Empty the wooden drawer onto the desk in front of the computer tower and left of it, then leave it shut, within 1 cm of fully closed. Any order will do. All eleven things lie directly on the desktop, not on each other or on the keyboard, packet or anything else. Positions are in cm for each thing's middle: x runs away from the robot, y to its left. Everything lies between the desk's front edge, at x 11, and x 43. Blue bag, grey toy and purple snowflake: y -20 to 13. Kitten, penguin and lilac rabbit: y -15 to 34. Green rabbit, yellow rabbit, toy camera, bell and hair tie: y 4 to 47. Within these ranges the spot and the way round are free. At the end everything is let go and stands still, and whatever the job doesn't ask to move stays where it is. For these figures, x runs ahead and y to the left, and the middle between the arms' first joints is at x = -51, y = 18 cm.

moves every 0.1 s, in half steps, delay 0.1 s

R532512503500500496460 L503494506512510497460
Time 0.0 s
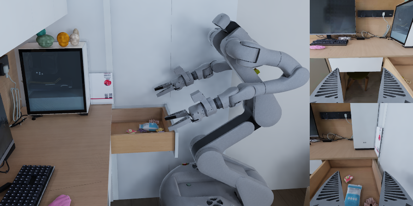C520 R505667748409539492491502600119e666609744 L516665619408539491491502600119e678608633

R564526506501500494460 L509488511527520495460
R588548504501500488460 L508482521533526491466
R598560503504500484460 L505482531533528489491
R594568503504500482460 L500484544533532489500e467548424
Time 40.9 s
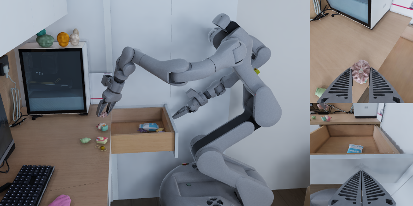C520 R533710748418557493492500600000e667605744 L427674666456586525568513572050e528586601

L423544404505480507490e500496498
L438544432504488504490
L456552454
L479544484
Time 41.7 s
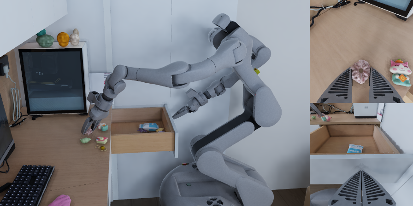C520 R533710748418557493492500600000e667605744 L414689649452585522560514578072e528588602

L500502504502500500505
hold
hold
hold
hold
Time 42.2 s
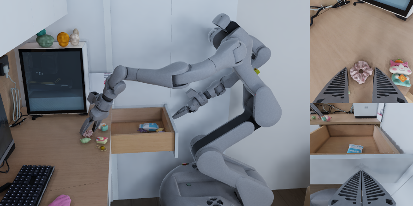C520 R533710748418557493492500600000e667605744 L414690650452585523561514578075e528588601

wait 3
L520474504
L540446506
L575448531500494496516
L601462556503490492516
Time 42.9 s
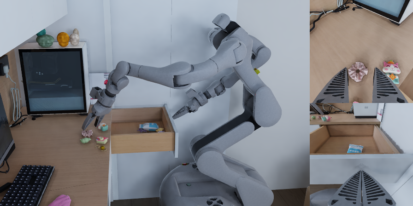C520 R533710748418557493492500600000e667605744 L420679653450584523558513580082e531590597

L619494582507488489509
L620518590507484487500
L624538608510482483500
L629540623514480481500
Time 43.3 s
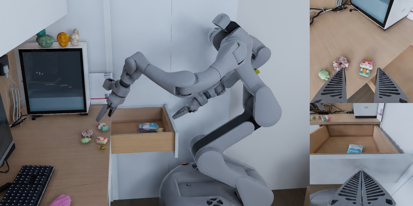C520 R533710748418557493492500600000e667605744 L438677668453585522549505587090e535600595

L634542631516476481500
L630540631516472481500
L608528605514466483500e455368512
L589516597513462487500e448370541
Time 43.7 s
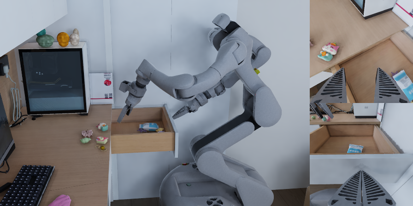C520 R533710748418557493492500600000e667605744 L463688693462589525538490592090e532598600

L583518600511464489500e447394571
L582520610511466491500e448424598
L579522618511472493500e457458612
L577526618511480495500
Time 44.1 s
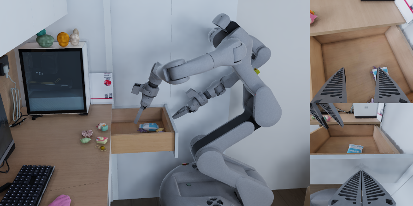C520 R533710748418557493492500600000e667605744 L481695713464590523514481597090e524586614

L574536608507488495500
L579548600505492494500e489518611
L561546574
L541536554
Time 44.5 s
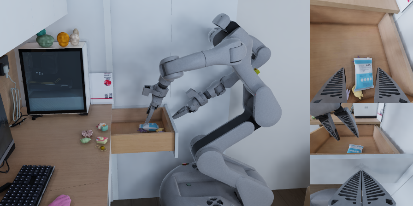C520 R533710748418557493492500600000e667605744 L494703731465591524506477597090e520587632

L522522526
L511510509e500492520
Le499486512
L496496502
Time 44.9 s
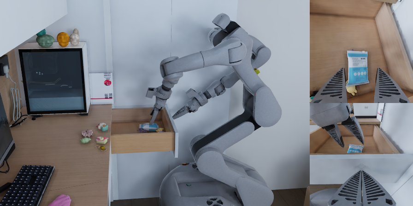C520 R533710748418557493492500600000e667605744 L497707734465591524507477597090e521589638

L498496502
hold
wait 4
L500528500
L498554500500496500500
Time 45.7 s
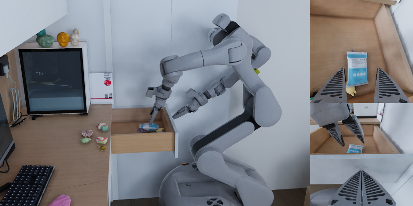C520 R533710748418557493492500600000e667605744 L496708734465591524507477597090e521589640

L500560502
L502554504e505510535
L502538504e503492534
L493516505
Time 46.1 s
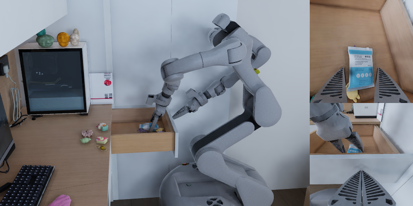C520 R533710748418557493492500600000e667605744 L497719734465591523505477597090e522593644

L493506505500500502460
L500504500500498500460e501494508
L502502500500498500460
L500498500500500500460
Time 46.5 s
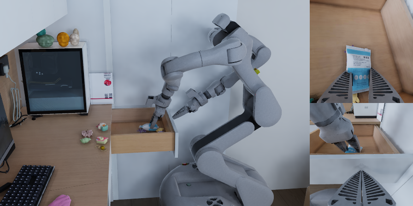C520 R533710748418557493492500600000e667605744 L496720734465591523505477597043e522592646

L500500500500500500460
L500502498500500500467
L500500498500500500467
L500500500500500500467
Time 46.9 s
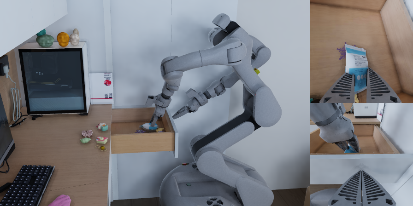C520 R533710748418557493492500600000e667605744 L496720735465591523505477597033e522591647

L500486500
L500472500
L498444502
L496422502e494426497
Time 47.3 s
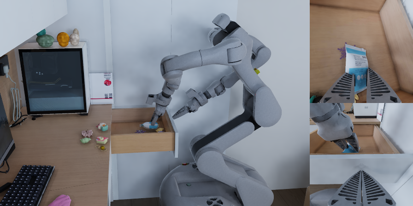C520 R533710748418557493492500600000e667605744 L497716734465591523505477597033e521588646

L494414501e496416500
L488408503
L490444503
L492480499
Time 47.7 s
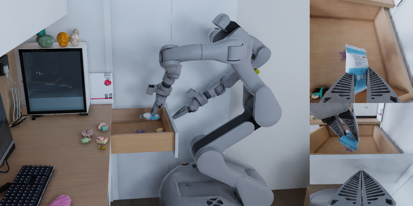C520 R533710748418557493492500600000e667605744 L497701735465591523505477597033e521576645

hold
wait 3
L475476490
L452452479
L413440462500498502490
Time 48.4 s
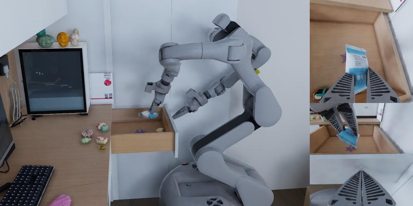C520 R533710748418557493492500600000e667605744 L493696733465591523505477597033e521572641

L386440449502496504490
L369446439502494504490
L367452437502494504490
L365458437502494504490
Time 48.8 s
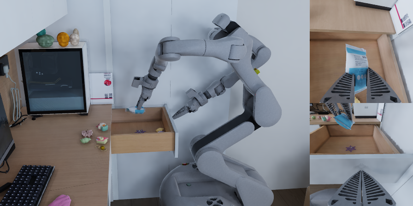C520 R533710748418557493492500600000e667605744 L469686722462590523502476597033e521564632

L367462437500494504490
L365470437500494504490e498514480
L367478439502494504490e495528487
L380506432500494502490
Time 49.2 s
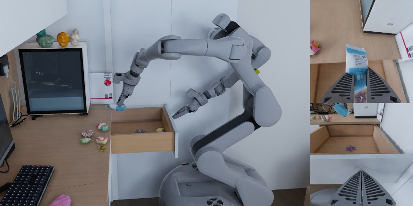C520 R533710748418557493492500600000e667605744 L441678710458588522499476597033e521564630

L389514441500496502490
L415526460
L439542470e494548544
L471542487e497542532
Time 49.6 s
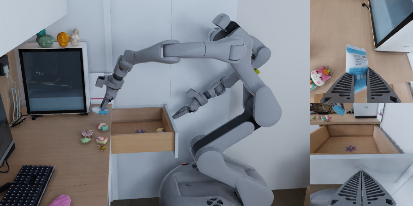C520 R533710748418557493492500600000e667605744 L421681700456587521497475597033e520569634

L496542496
L504526502500500498540
L504514502500500498540
L504508502500500500540
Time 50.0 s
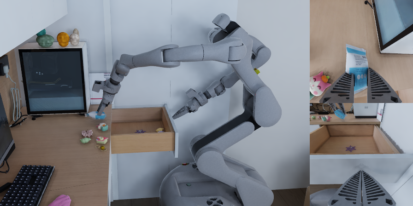C520 R533710748418557493492500600000e667605744 L420686699457588521496475597063e520574637

L504506502500502500522
L502504500500502500513
L500504496498500500506
L502506498
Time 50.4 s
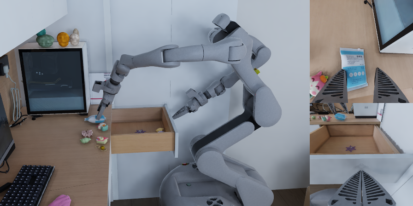C520 R533710748418557493492500600000e667605744 L420686699457588521497475597084e520574638

L502504500
hold
hold
hold
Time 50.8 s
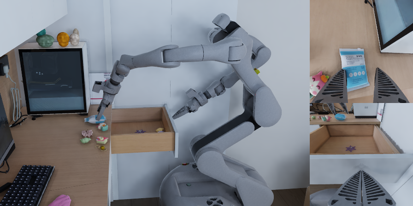C520 R533710748418557493492500600000e667605744 L421686699457588521497475597084e520574637

L520478500
L538456500500502500500
L567462516496518502511
L594484529488530501511
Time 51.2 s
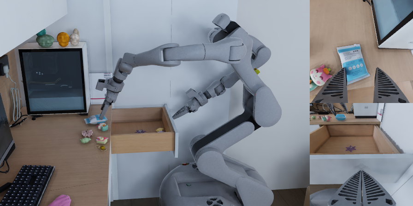C520 R533710748418557493492500600000e667605744 L428683700458588521500477597086e520571632

L606514542484542500507
L604530548484548502500e501502494
L608546551482554500500e497514508
L609558553482554498500
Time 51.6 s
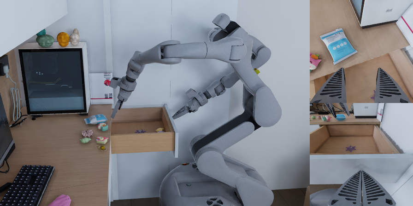C520 R533710748418557493492500600000e667605744 L450688709465591523534490593094e521568629

L607566557484554498500
L605568560486552501500
L597566556490542501500e497536532
L589562553494532499500e498544526
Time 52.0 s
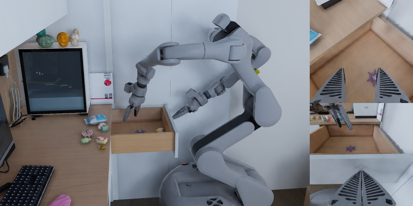C520 R533710748418557493492500600000e667605744 L470701720472593524565500576094e520573635

L571550539498518498500
L553538529500506498500
L525520516
L509506509
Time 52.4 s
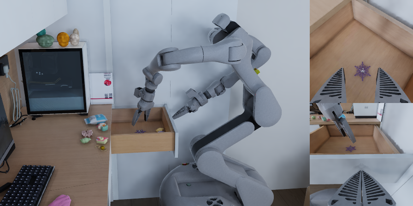C520 R533710748418557493492500600000e667605744 L481709725475594525571500571094e520578638

L500498504
L500498504
L500498504
L500498504
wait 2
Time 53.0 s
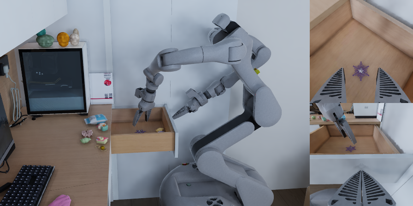C520 R533710748418557493492500600000e667605744 L481709725475593525570500571094e520580639

hold
L500526502
L500554502
L500560500
L502552502
L502536502
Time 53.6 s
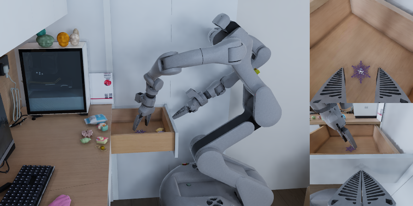C520 R533710748418557493492500600000e667605744 L480719726474593525570500571094e520585641

L502524502
L500514500
L498508500
L498504500500500500460
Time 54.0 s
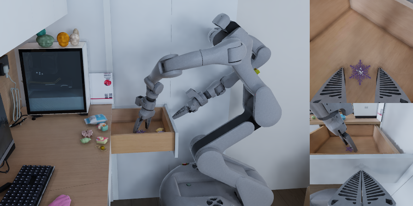C520 R533710748418557493492500600000e667605744 L481723726475593525570500571094e521587643

L498502500500500500460e500510496
L498502498498500500460
L501504494498500500460
L498502496500500500460
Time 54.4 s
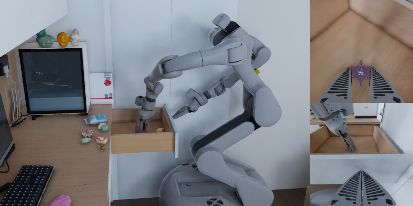C520 R533710748418557493492500600000e667605744 L481723727475593525570500571053e521588643

L500502496500500500460
hold
L500488498
L500474498
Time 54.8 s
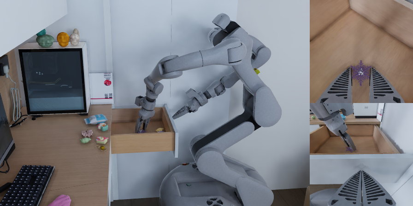C520 R533710748418557493492500600000e667605744 L481723726475593525570500571053e521587642

L498444498
L496420500
L492412499
L492414499e499464474
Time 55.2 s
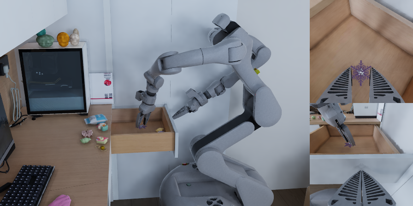C520 R533710748418557493492500600000e667605744 L482710726475594525570499571053e520582639

L492448499e500484482
L498484496
L500498498
hold
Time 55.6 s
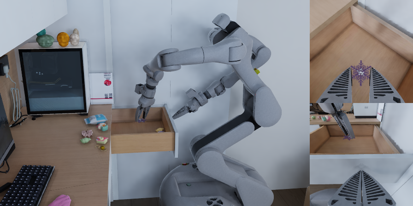C520 R533710748418557493492500600000e667605744 L481703726475593525570500571053e520578636

L498496500
hold
hold
hold
hold
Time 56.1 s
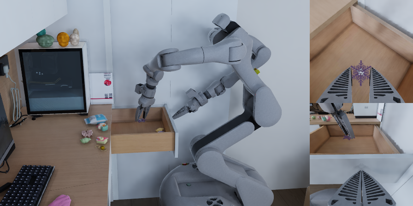C520 R533710748418557493492500600000e667605744 L481703726475593525570500571053e520577636

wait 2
L482476498
L466454497
L430436495499496508490
L402430493499494514490
L388436493500494516490
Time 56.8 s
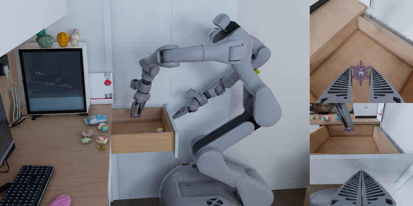C520 R533710748418557493492500600000e667605744 L468692725470592524568503573053e520573637

L378442492502492518490e501494510
L376454490502492518490e500506516
L383474487500492516490
L392492492501494512490
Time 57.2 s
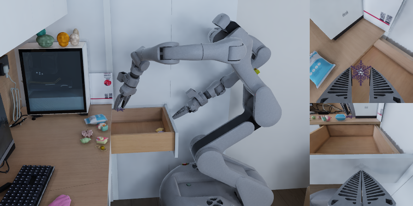C520 R533710748418557493492500600000e667605744 L443682722457587523563511577053e521571641

L402502497501494512490
L428522499501496508490
L453538506
L477534506
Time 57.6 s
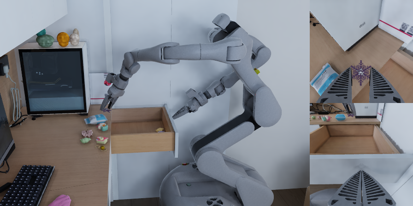C520 R533710748418557493492500600000e667605744 L426686720452585522560514579053e522574650

L493524509e503526512
L499514508500502502524e500520500
L508520503500500498524
L504508502500500500521
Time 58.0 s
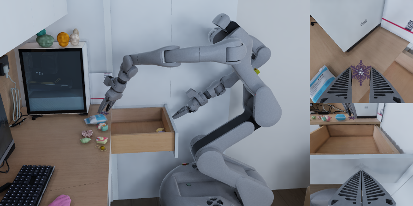C520 R533710748418557493492500600000e667605744 L425689721451584522560514579071e522577653

L502502502
L504502504
L500502504
hold
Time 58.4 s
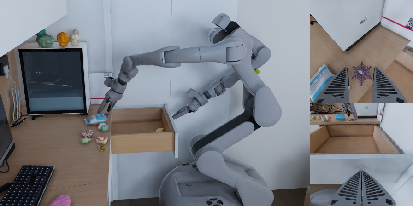C520 R533710748418557493492500600000e667605744 L425690721451584522560514579073e522578652

hold
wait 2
L528476497498502498500
L555452493498506498500
L592462489487530493469
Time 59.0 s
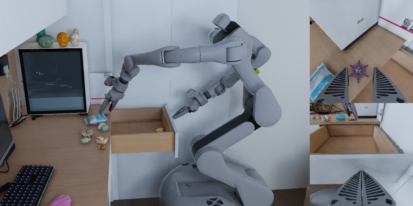C520 R533710748418557493492500600000e667605744 L431686722453585523562513577073e521575648

L622484488477552488469
L623502494475564486486e502460476
L611512499477566486500e503468494
L607526498483566486500
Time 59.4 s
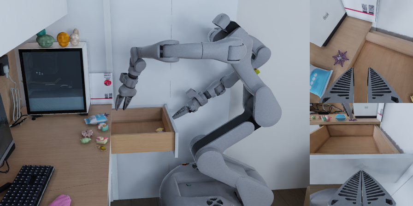C520 R533710748418557493492500600000e667605744 L456687722473593526589515542041e521567641

L604526504487570487500
L597524511493570487500
L595524515497572488500
L601532516503572488500
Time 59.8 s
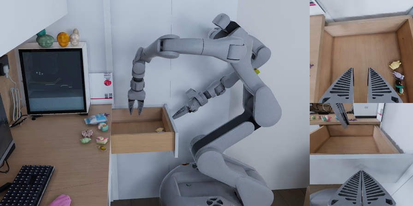C520 R533710748418557493492500600000e667605744 L478694722497596527599506492041e521565642

L607538518507572489500e495530493
L613546519509564489500e491544487
L619558515511554489500
L597550511507530493500
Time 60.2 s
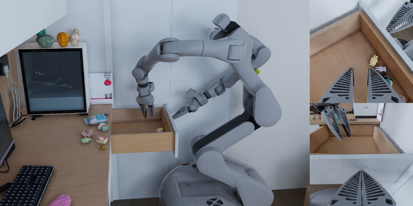C520 R533710748418557493492500600000e667605744 L501704726517594529585501448041e521569642

L573536509502508496500
L534518503
L511506495
L496500496
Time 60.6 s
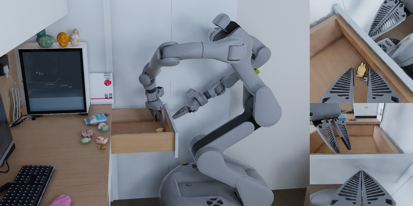C520 R533710748418557493492500600000e667605744 L510708727520593530583500444041e520573641

L496500498
L494500497
L494500497
L496500498
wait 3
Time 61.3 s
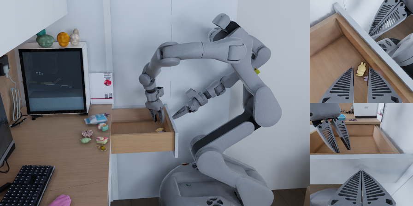C520 R533710748418557493492500600000e667605744 L510708727520593530583500444041e520574642

hold
L502528502500504500509
L506556505500506500509
L512562505500506500506
L512554505
L508538505
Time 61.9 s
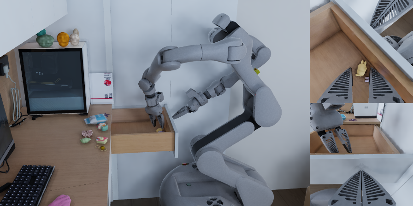C520 R533710748418557493492500600000e667605744 L510717726520594529582500443049e520579644

L508526505
L506514505500502498460
L506506505500502500460
L506502505500502500468
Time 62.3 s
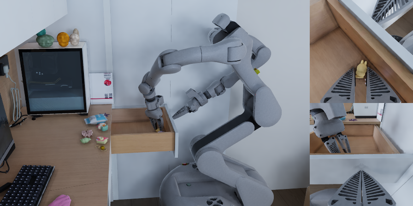C520 R533710748418557493492500600000e667605744 L510722727520594529582500443022e521583645

L504502502500502500479e499508494
L502502500500502500479e499508492
L504502498500500500479
L502486498
